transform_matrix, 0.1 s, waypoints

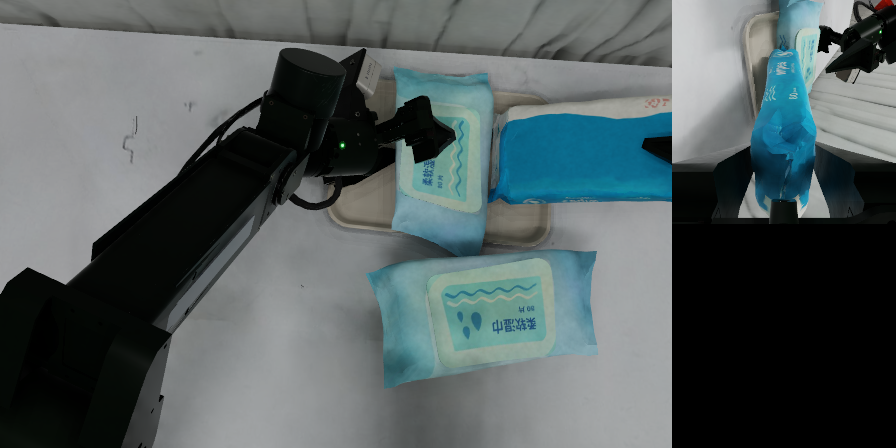R 513 -263 98, 30 85 -44, 3 45 89, 46. L 514 -26 55, 31 -75 -59, -4 61 -79, 83. Camera 268 41 712, 22 2 -97, 10 -100 0
right matrix: -0.952 0.028 0.304 0.513 0.283 0.450 0.847 -0.263 -0.113 0.892 -0.437 0.098; gripper: 0.046
left matrix: -0.951 -0.038 0.306 0.514 -0.265 0.606 -0.750 -0.026 -0.157 -0.794 -0.587 0.055; gripper: 0.083

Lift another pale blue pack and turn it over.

right matrix: -0.955 0.028 0.295 0.513 0.276 0.448 0.850 -0.262 -0.109 0.894 -0.435 0.096; gripper: 0.000
left matrix: -0.951 0.005 0.309 0.517 -0.260 0.527 -0.809 -0.037 -0.167 -0.850 -0.500 0.084; gripper: 0.084
